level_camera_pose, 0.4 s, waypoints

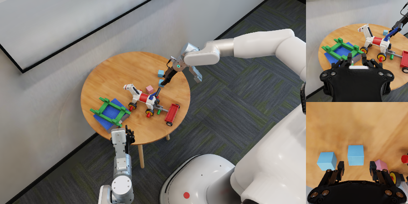R 64 876 648, -41 90 11, -26 0 -97, 45. L -116 753 311, -11 34 93, 99 1 11, 21. Camera 932, 0 86 50, 100 0 0
R516719412459590511474500403045 L471688328489534593599501511021

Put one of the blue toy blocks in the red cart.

R516719412459591511474500403044
